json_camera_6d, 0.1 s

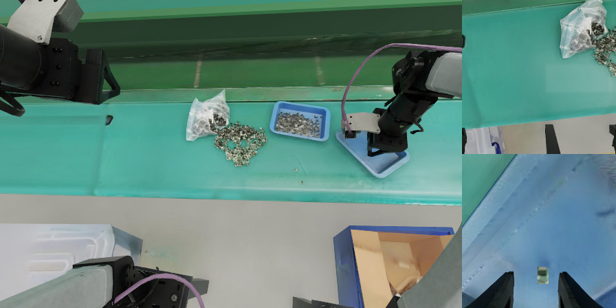R 361 -16 589, 7 49 87, 29 -84 46, 28. L -223 -102 351, 12 -1 99, 99 11 -12, 90. Camera 559, -8 -47 -88
{"right": {"position": [0.361, -0.016, 0.589], "rotation": [-0.954, -0.220, 0.202, 0.290, -0.842, 0.455], "gripper": 0.028}, "left": {"position": [-0.223, -0.102, 0.351], "rotation": [0.106, -0.994, -0.020, 0.987, 0.108, -0.118], "gripper": 0.090}}

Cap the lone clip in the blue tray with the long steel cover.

{"right": {"position": [0.343, -0.043, 0.558], "rotation": [-0.954, -0.220, 0.202, 0.290, -0.847, 0.447], "gripper": 0.040}, "left": {"position": [-0.223, -0.102, 0.351], "rotation": [0.106, -0.994, -0.020, 0.987, 0.107, -0.118], "gripper": 0.090}}
